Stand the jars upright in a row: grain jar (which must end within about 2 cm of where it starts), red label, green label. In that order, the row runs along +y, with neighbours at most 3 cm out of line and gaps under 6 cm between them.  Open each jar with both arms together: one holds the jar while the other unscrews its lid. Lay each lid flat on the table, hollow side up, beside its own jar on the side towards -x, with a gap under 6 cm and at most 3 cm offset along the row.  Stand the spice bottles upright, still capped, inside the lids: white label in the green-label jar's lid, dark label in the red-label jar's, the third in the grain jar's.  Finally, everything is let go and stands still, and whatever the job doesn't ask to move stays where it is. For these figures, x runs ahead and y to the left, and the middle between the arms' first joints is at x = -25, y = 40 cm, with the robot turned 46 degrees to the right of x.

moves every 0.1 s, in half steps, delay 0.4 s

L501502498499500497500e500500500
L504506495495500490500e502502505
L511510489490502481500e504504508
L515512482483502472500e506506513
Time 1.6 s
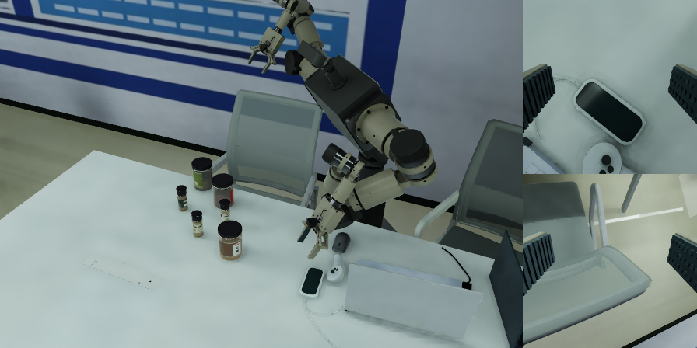C534 R491723785449584479427470561076e550677859 L532780553452586480467504594077e560762604

L519510477475502463500e508508518
L523502472469504457500e510510519
L525488467462508454500e512510519
L521468461453510448500e513512522
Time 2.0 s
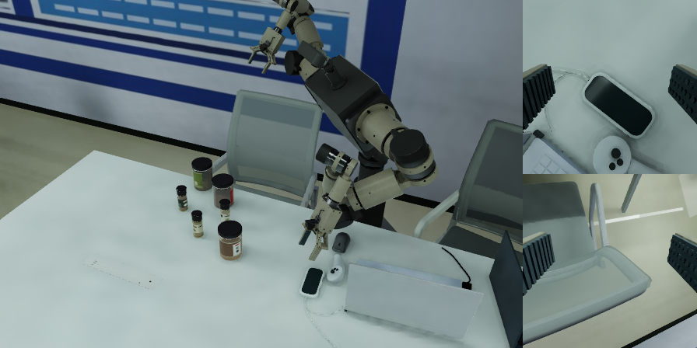C534 R491723785449584479427470561076e550677859 L534782551462589474468513594077e561763605

L510444461446512446500e512510524
L497416469437516445500e514512525
L477394483431518444500e517512523
L454378502427522445500e517512523
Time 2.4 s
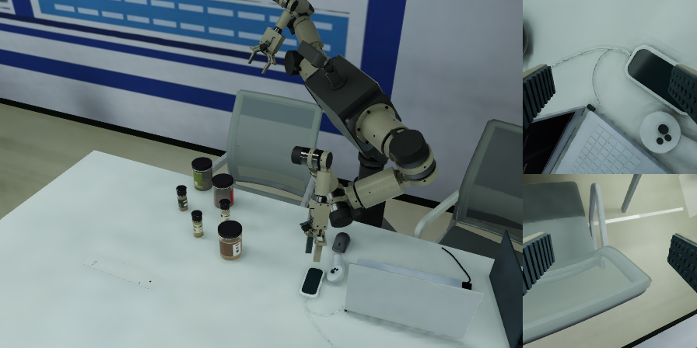C534 R491723785449584479427470561076e550677859 L539780544492587451482547586077e563765610

L436370529428526447500e517510523
L417368557427526449500e516508521
L406380580428526454500e515508518
L403398600432526458500e515508516
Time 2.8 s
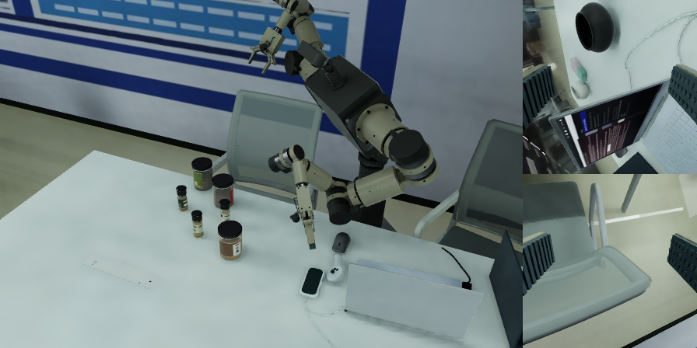C534 R491723785449584479427470561076e550677859 L537760538514550414520583552077e566767615

L407420613441524463500e512506515
L415440613447522470500e510506512
L433460601456518475500e509504510
L452478576468512482500e508504507
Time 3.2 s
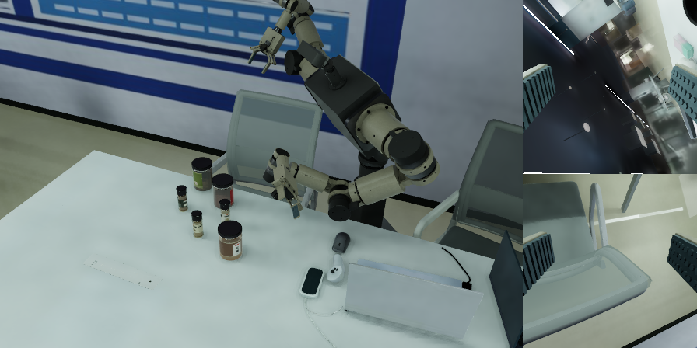C534 R491723785449584479427470561076e550677859 L518731552502491400557582494077e570770619

L472490545483506489500e502500505
L490498515495504496500e501500503
hold
hold
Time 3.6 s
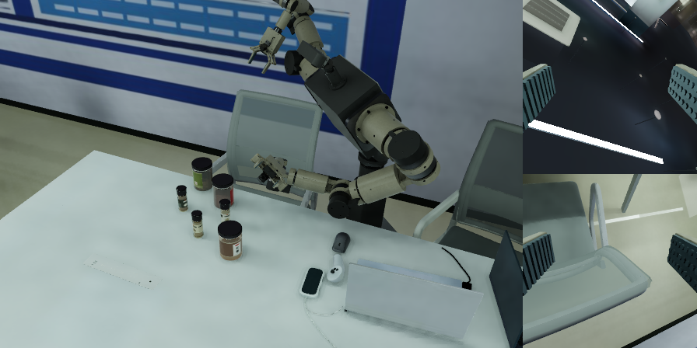C534 R491723785449584479427470561076e550677859 L501719575482457412569558457077e572771622

hold
hold
L501494498496498500500e496500494
L500478496479492499500e492504476
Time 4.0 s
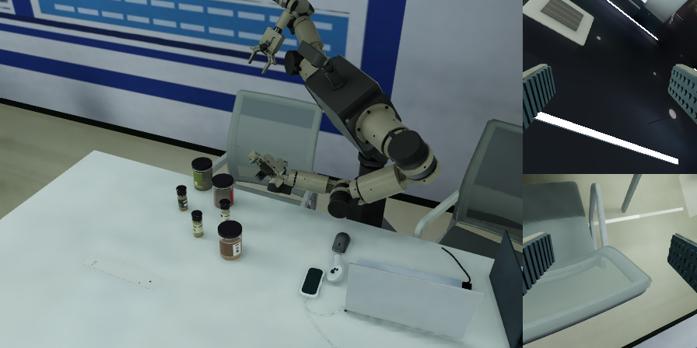C534 R491723785449584479427470561076e550677859 L499719579478453414570554453077e573771622

L498460495461486496500e488512451
L495450496445482492500e486516429
L489450502430476487500e487518408
L480464508423472484500e490514396
L469484510418470480500e494508385
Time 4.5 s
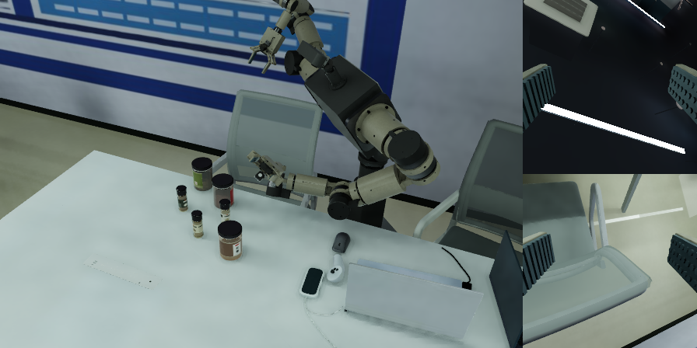C534 R491723785449584479427470561076e550677859 L499715578481444420573547450077e571772617

L457510505417468476500e502502381
L448538491417466471500e509496378
L444564473422464469500e517490385
L448580455429466467500e524486396
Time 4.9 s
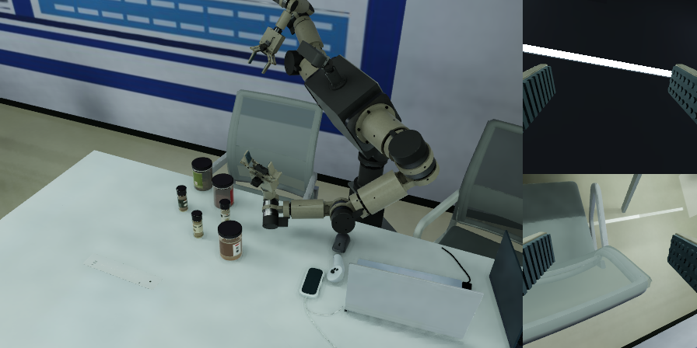C534 R491723785449584479427470561076e550677859 L495706580485410458586509449077e569775597

L456584441439470469500e528484408
L468576437452474474500e523482427
L480560446466482481500e519486449
L491538462481490489500e509490471
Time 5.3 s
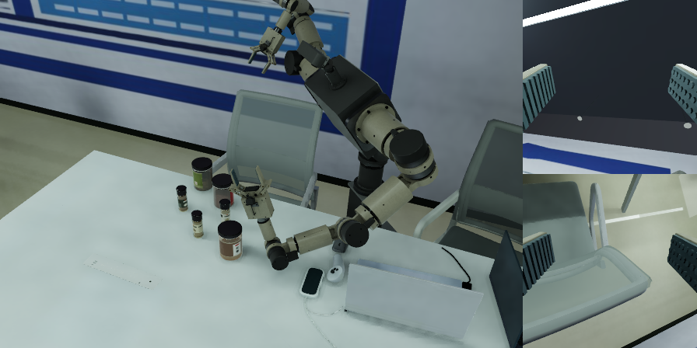C534 R491723785449584479427470561076e550677859 L484716578467406511592465481077e571774573

L497512486493496495500e506498489
hold
hold
hold
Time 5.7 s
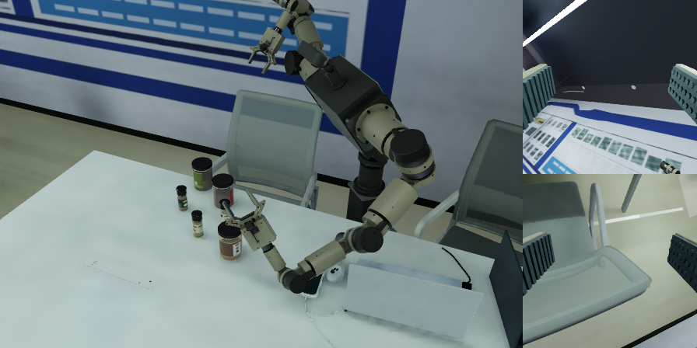C534 R491723785449584479427470561076e550677859 L477731566448421533585448510077e576771558

hold
L500500506496500500500e500500500
L497504520487500500500e498496495
L495512537477502500500e497492490
L493522553467502498500e492486486
L492532561458502499500e496484483
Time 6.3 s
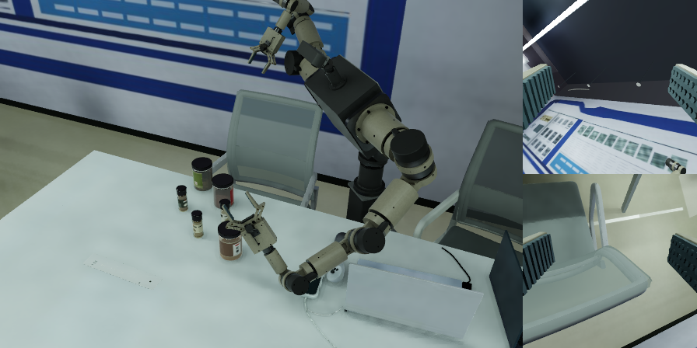C534 R491723785449584479427470561076e550677859 L477732566446423535584447512077e577770557

L496546563449504500500e490478481
L497558559443504498500e491476479
L501570549439504498500e493476478
L502582535436504500500e489472479
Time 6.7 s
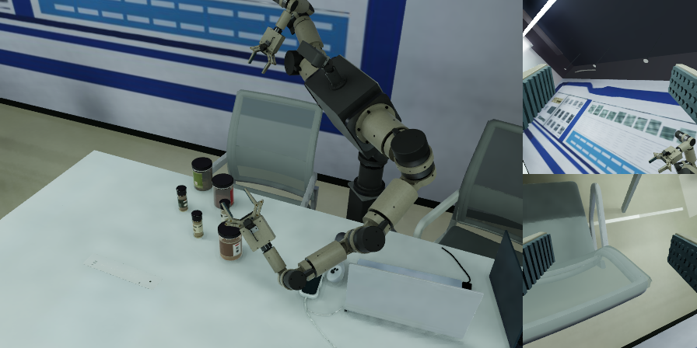C534 R491723785449584479427470561076e550677859 L476737577447435554584451524077e576767554

L506588519436506500500e489468479
L508590501438506500500e491468478
L511592483440506501500e493470478
L514588469443506498500e494474481
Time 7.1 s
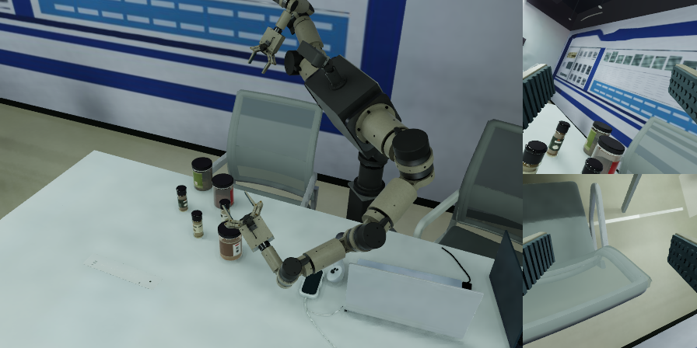C534 R491723785449584479427470561076e550677859 L476751588448463577584463539077e574763550

L511574459449504498500e500478483
L512562455456504498500e499482485
L511548459465504497500e500486489
L508532467477502500500e501490492
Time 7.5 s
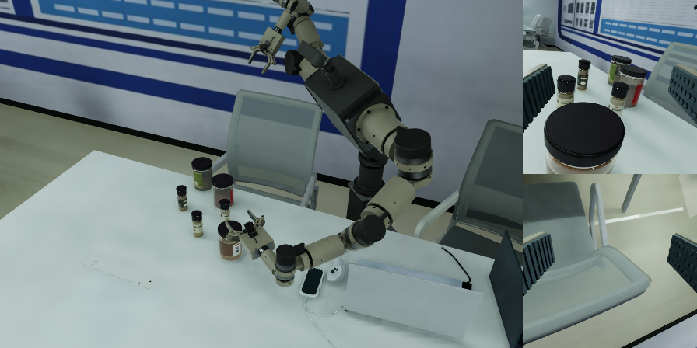C534 R491723785449584479427470561076e550677859 L478774586452508588587486548077e572755545

L505518481487500500500e502496494
L502506494e501500498
hold
hold
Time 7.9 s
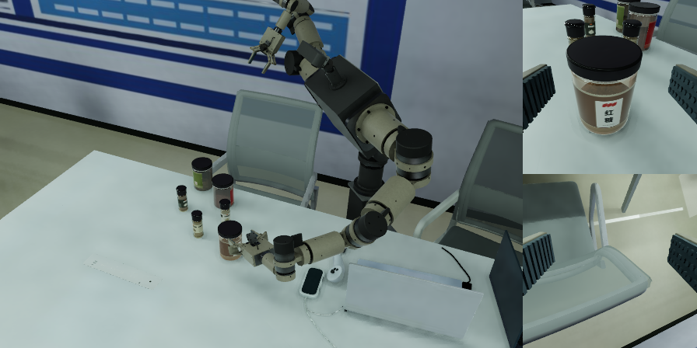C534 R491723785449584479427470561076e550677859 L481786577455532583588499548077e571752543

hold
hold
L495504509
L487510517
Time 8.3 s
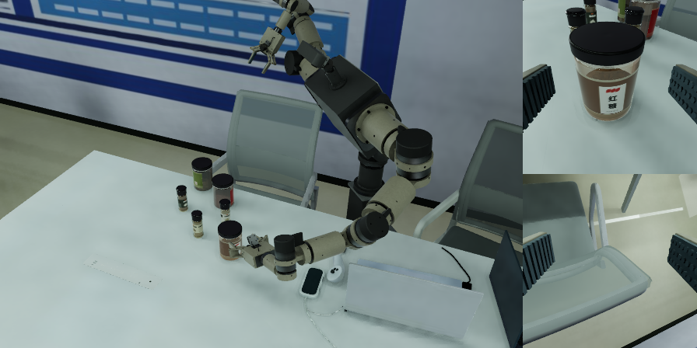C534 R491723785449584479427470561076e550677859 L481787576455534582588499548077e571752543

L486512520
L485510522
L487510523
L488510521
L486510520
L487510519
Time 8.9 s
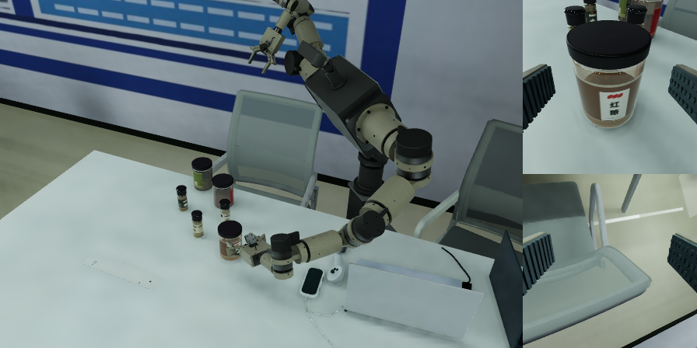C534 R491723785449584479427470561076e550677859 L478788580455534583588499548077e570752545

L494504511
L494500511
L493500514
L492500516
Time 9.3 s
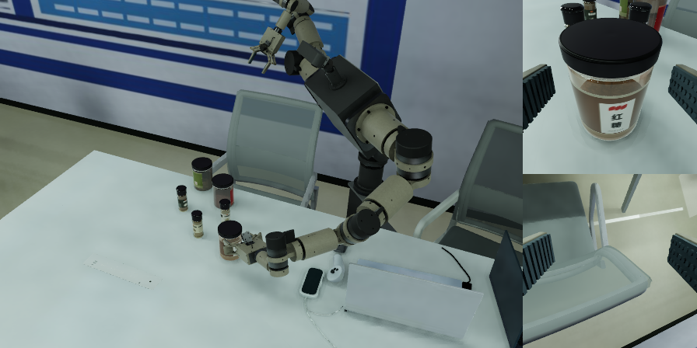C534 R491723785449584479427470561076e550677859 L476791584455534583588499548077e568753547

L493502514
L493500512
L495500509
hold
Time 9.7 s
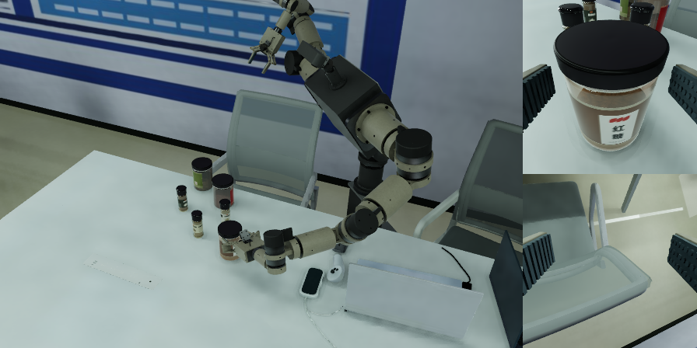C534 R491723785449584479427470561076e550677859 L474791587455534582588499548077e567753549

hold
L500500500497500501460
L500500500497500501460
L502500501500500500460
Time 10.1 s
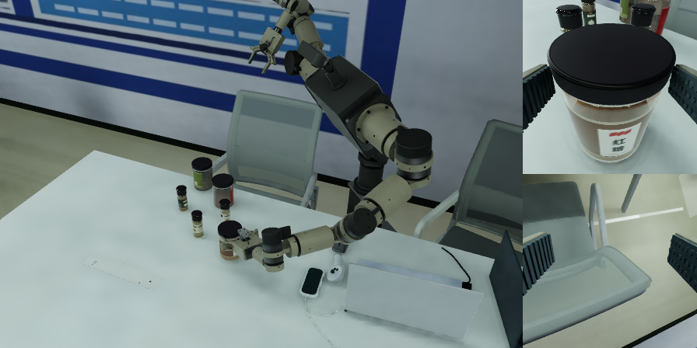C534 R491723785449584479427470561076e550677859 L473791589455534583588499548077e566753550

L500500500500502500460
L500500500500500500460
L500496500
L503494499
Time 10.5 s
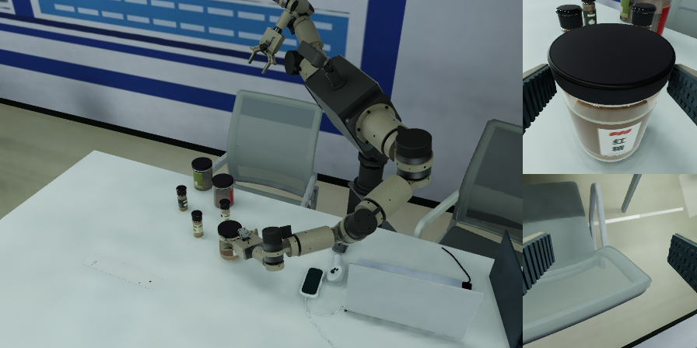C534 R491723785449584479427470561076e550677859 L473791589455534582588500548075e566754549

L500486500
L500478500
L498474499
L498472499
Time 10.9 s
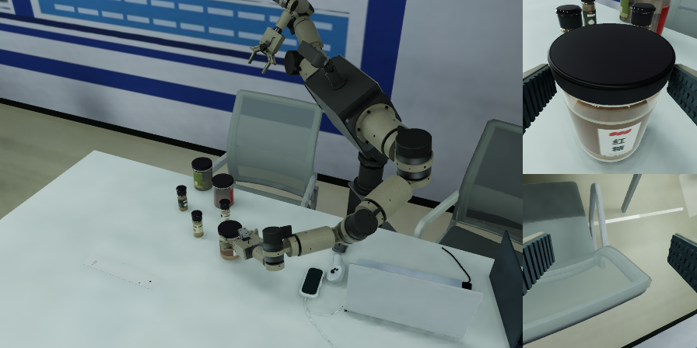C534 R491723785449584479427470561076e550677859 L473791589455534582588500548075e567754549

L500482500
L500494500
hold
hold
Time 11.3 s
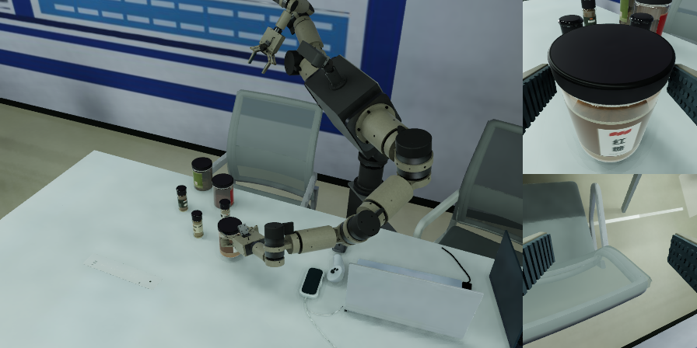C534 R491723785449584479427470561076e550677859 L473786589455534582588500548075e568753548

hold
L507500511
L514500520
L516502521
L515502523500498500490
L511502517
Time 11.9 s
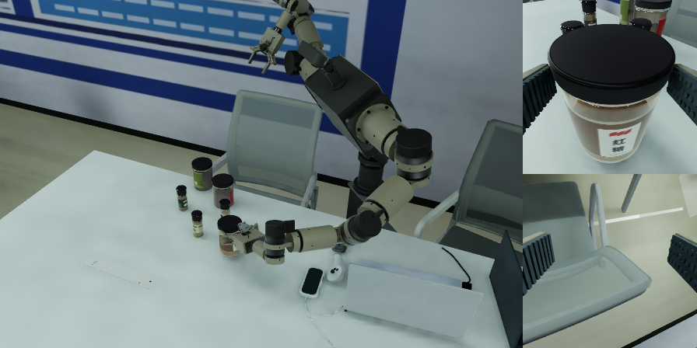C534 R491723785449584479427470561076e550677859 L473785590455534582588500548075e570754547

L513504516
L514502520500496500490
L516502521
L518504521500498500490
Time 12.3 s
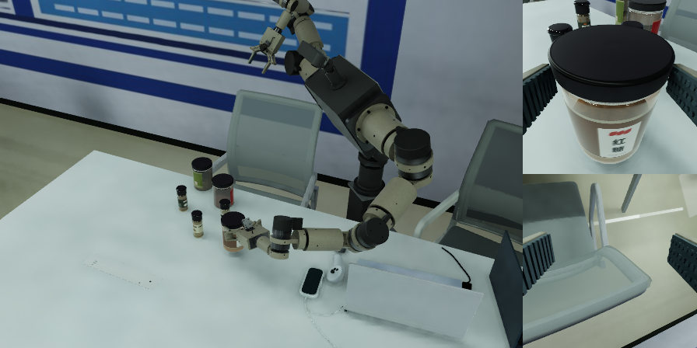C534 R491723785449584479427470561076e550677859 L476785594454534582587500549075e575759545

L512504515
L512504515500496500490
L514502520500494500490
L517504523500496500490
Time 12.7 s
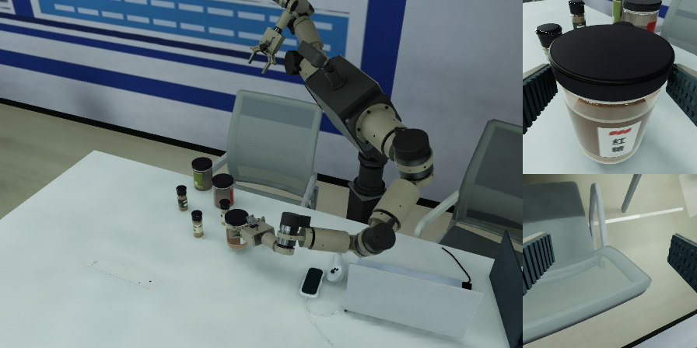C534 R491723785449584479427470561076e550677859 L479785599452534581586500551074e580762544

L515504523500496500490
L512502515
L512502515500496500490
L514502520
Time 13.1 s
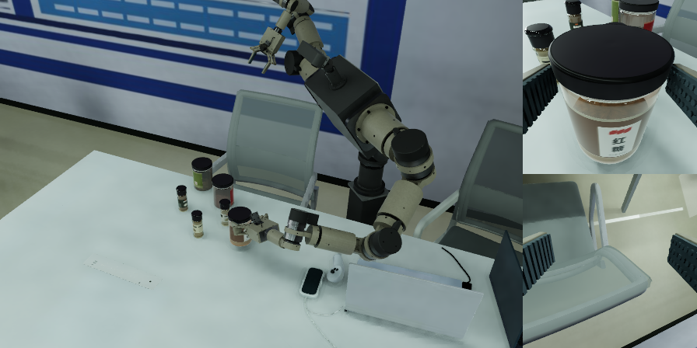C534 R491723785449584479427470561076e550677859 L482786603449534579584500554074e586766544

L518504521500496500490
L516504521
L513504516501498498490
L512502515
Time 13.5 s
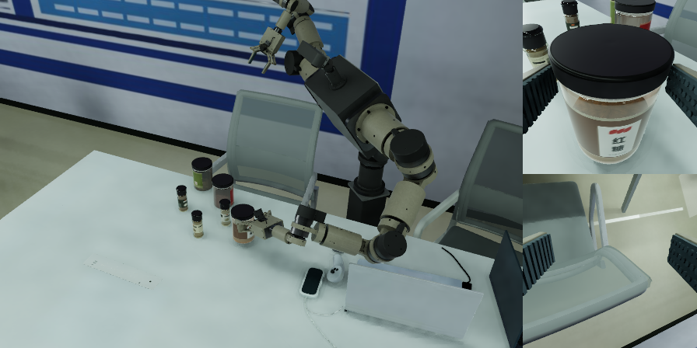C534 R491723785449584479427470561076e550677859 L484786607447534578583500556074e590769544

L514502520500498500490
L515502523
L516502521500498500490
L512500515
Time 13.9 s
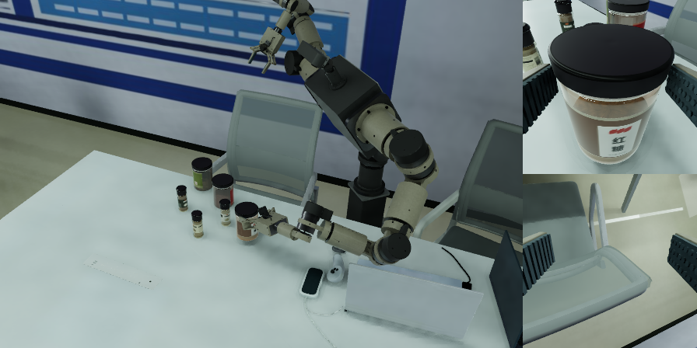C534 R491723785449584479427470561076e550677859 L488787611446534577581499558074e594771544

L513500518
L514500520
L516500521
L515500523
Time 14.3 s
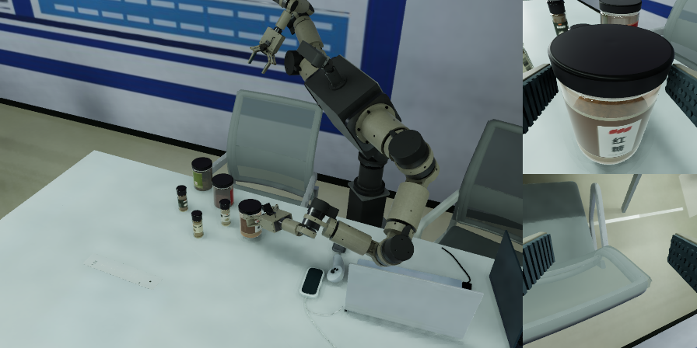C534 R491723785449584479427470561076e550677859 L491787615444534576581500559074e597773545

L511500517
L504512506
L500524500
L500518500
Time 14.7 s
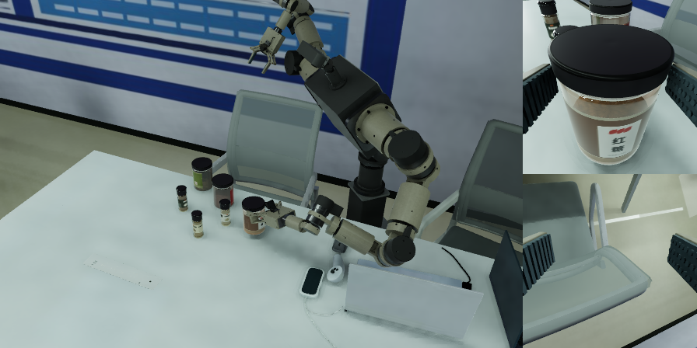C534 R491723785449584479427470561076e550677859 L494787620444534576580500559074e599774545

L502510501
L500508500
L500506500
hold
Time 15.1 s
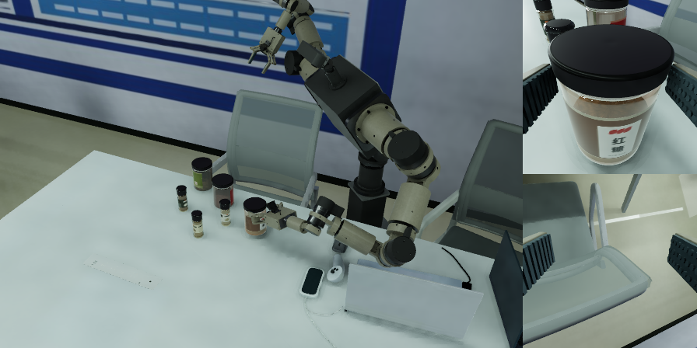C534 R491723785449584479427470561076e550677859 L494789621444534576580500559074e600775546

L500500500500500500514
hold
hold
hold
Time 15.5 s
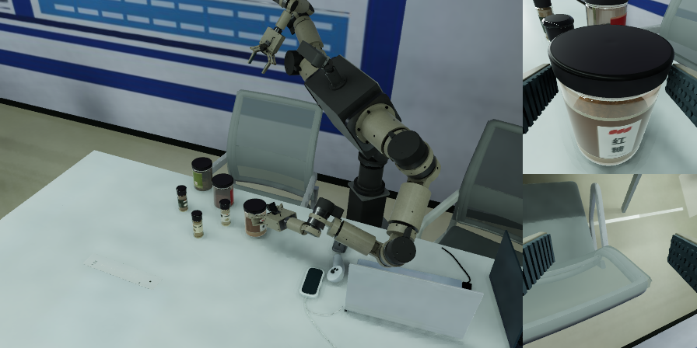C534 R491723785449584479427470561076e550677859 L495791621444534576580499559074e600776547

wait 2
L503502497
L505506491
L510502485
L516496480
L517494478
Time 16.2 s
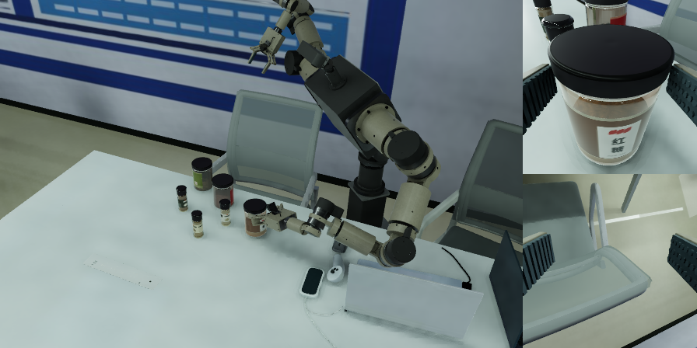C534 R491723785449584479427470561076e550677859 L495791621444534576580499559075e601776546

L515496478
L513496481
L512496485
L510490485
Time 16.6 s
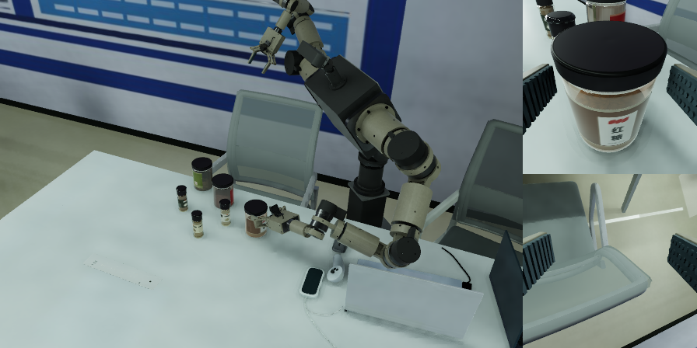C534 R491723785449584479427470561076e550677859 L497791618444534576580499559075e604775545

L510482485
L509478486
L509478486
L509478486
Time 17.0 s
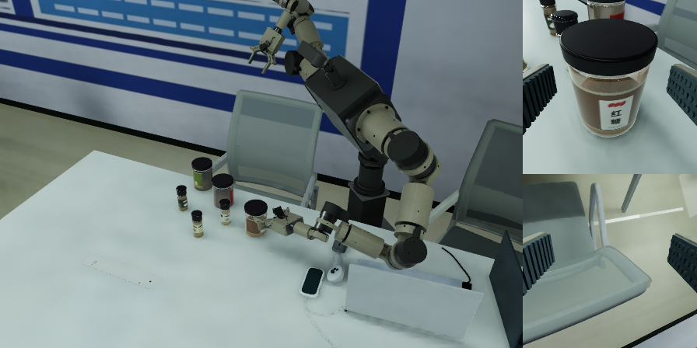C534 R491723785449584479427470561076e550677859 L500789613444534576581499559075e607774542

L509478486
L507482488
L503492493
hold
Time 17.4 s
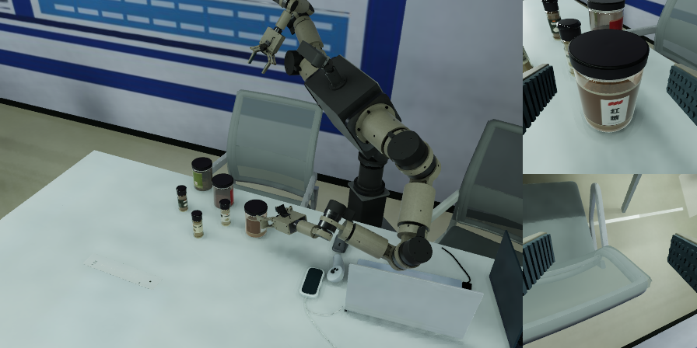C534 R491723785449584479427470561076e550677859 L502785611444534576581499559075e608772540

hold
hold
R503504491498500495500e498492495
R512512462491502484500e489470483
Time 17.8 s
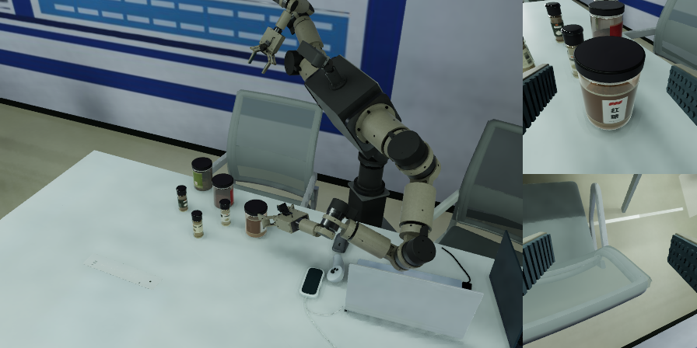C534 R491723785449584479427470561076e549677858 L504782609444534576580499559075e609771538

R521524427486506469500e473444464
R528534397480512456500e456422445
R529538381475522446500e441418429
R522542367474534439500e422418411
R505550365478542438500e406430397
R489560370482550440500e396448389
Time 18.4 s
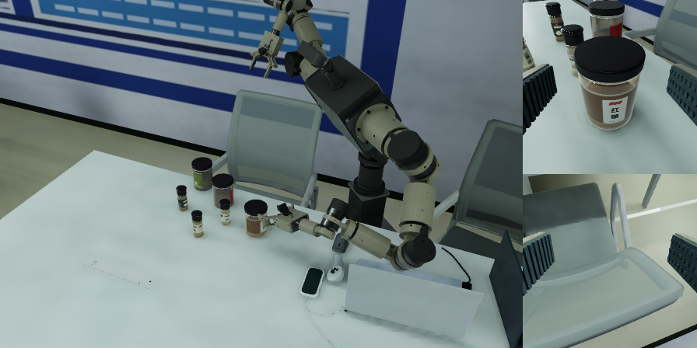C534 R495727773463589473425489565076e545669853 L504782609444534576580499559075e609771538

R476572382486556446500e397468387
R467580406495554456500e406488397
R465580427499550463500e417502407
R473566453501538475500e440510433
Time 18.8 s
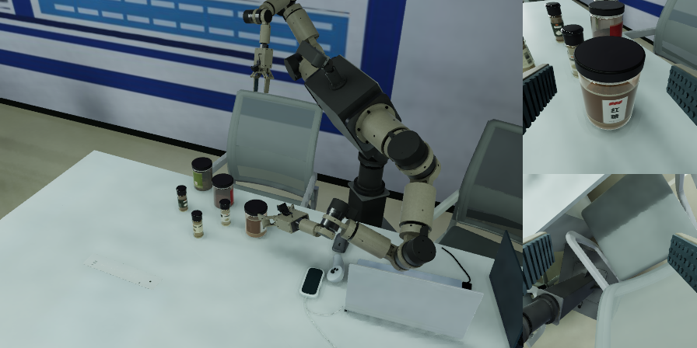C534 R497736742495591459452534581076e528653833 L504782609444534576580499559075e609771538

R483542477503522486500e464508459
R495516492501506496500e487504484
R498504499
hold
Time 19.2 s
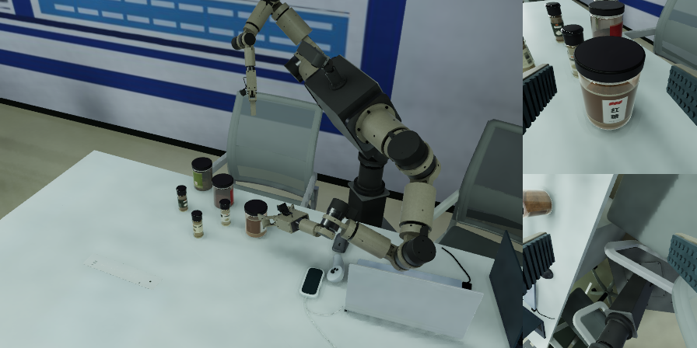C534 R490751723506588453500547588076e509650813 L504782609444534576580499559075e609771538

hold
hold
R501500496499502497500e499500497
R502500488498504495500e494502493
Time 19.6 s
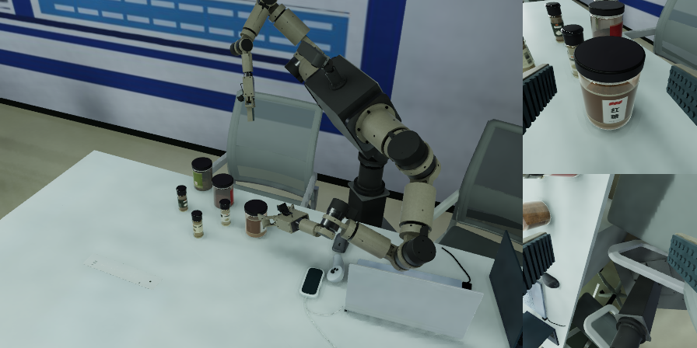C534 R489755721507588454507546589076e505651808 L504782609444534576580499559075e609771538

R504502478497508490500e486506486
R506502468497512484500e480508480
R507502458494516481500e476510474
R509504448494520476500e471514470
R511506442493522472500e466518464
R510506433493526467500e463524461
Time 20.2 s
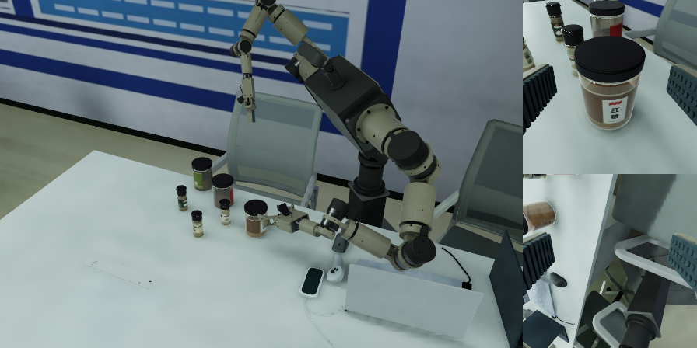C534 R489755717510587452514547587076e503652806 L504782609444534576580499559075e609771538

R508506428494528464500e458528457
R508506420493530461500e458534452
R509510418494532459500e459538450
R506512415493534455500e459544449
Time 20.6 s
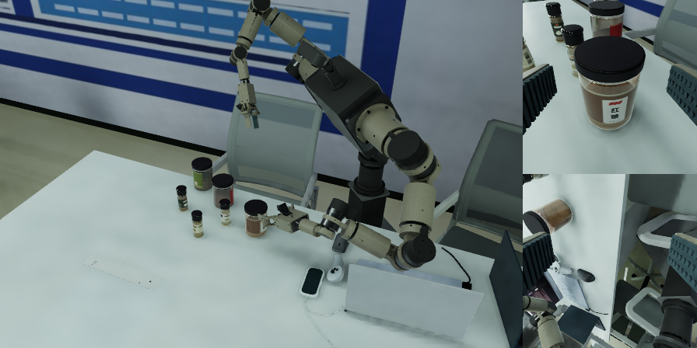C534 R491756705518581445538546580076e497656799 L504782609444534576580499559075e609771538

R506514415495534451500e459550449
R504516414497536450500e462556447
R504520416498536448500e466560449
R501524417499538446500e468564450
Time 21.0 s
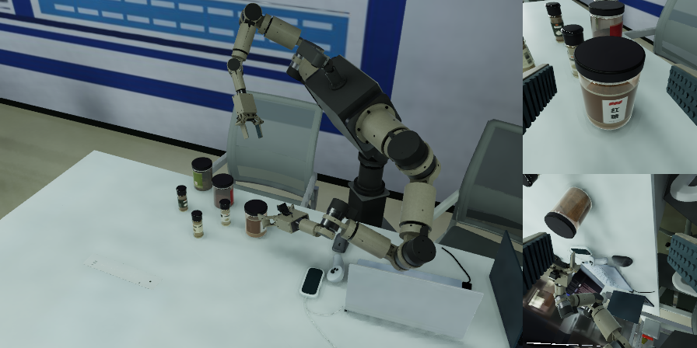C534 R492757687527571435569533565076e488663789 L504782609444534576580499559075e609771538

R501528422501538447500e473566452
R501530428501536445500e477568453
R499534434501536445500e482568457
R502538439503534446500e486568458
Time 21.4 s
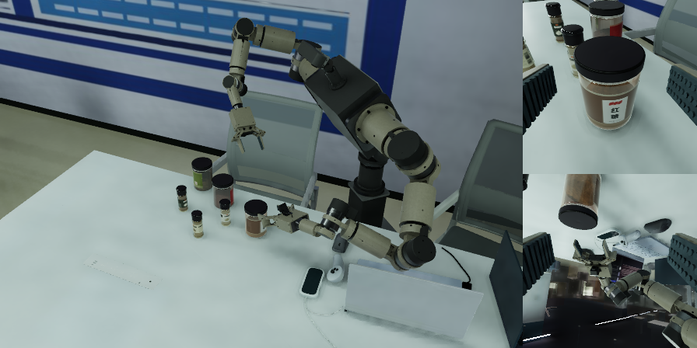C534 R492761665532555423593497536076e479677777 L504782609444534576580499559075e609771538

R501540445505532446500e491566460
R502542449504532448500e494564464
R507544458506528451500e499562468
R507542464507526453500e502556473
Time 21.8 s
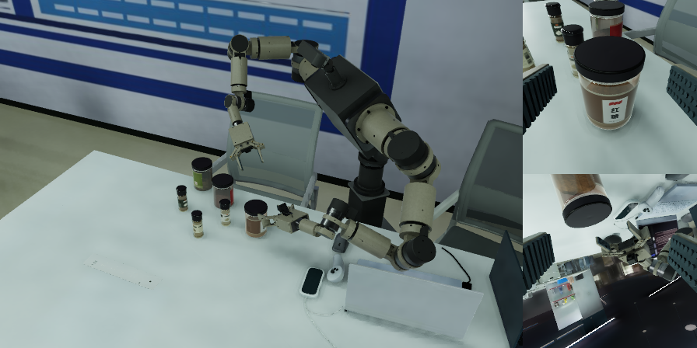C534 R491767652530544415591461512076e475690768 L504782609444534576580499559075e609771538

R507542470505524459500e503550475
R507538475505522463500e503544480
R507532481505518470500e504536484
R507524486503514475500e505528487
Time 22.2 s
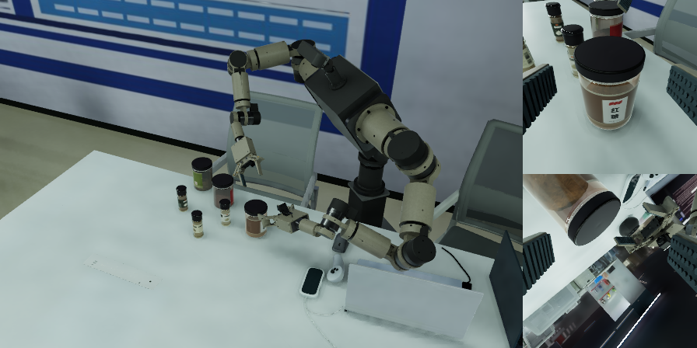C534 R491776641525537410570429490076e474704761 L504782609444534576580499559075e609771538

R506520489503510482500e503520491
R505512493502504490500e502512494
R503504499e500504500
hold
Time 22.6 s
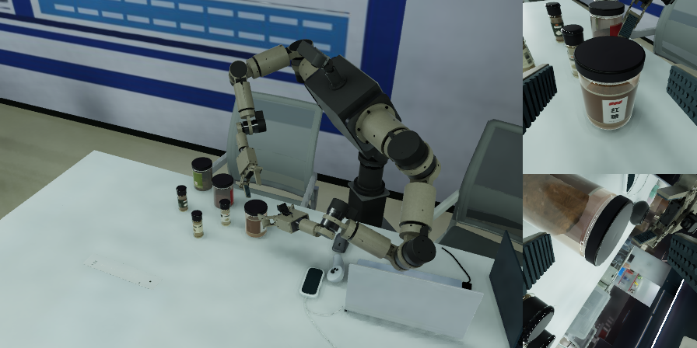C534 R493784636520534408546414478076e475712757 L504782609444534576580499559075e609771538

hold
hold
hold
R499502497497496514500
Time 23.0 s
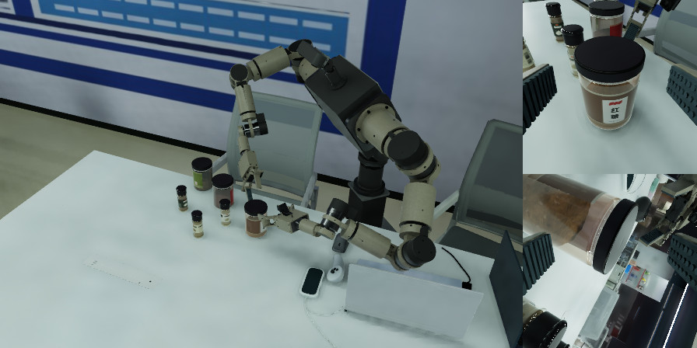C534 R493786635519534408540412476076e476715755 L504782609444534576580499559075e609771538

R498504493495490530500
R500504494494488532500
R500504494493488531500
R498506493494488532500
R500506494494488532500
R500504494493488531500
R500504496493488531500
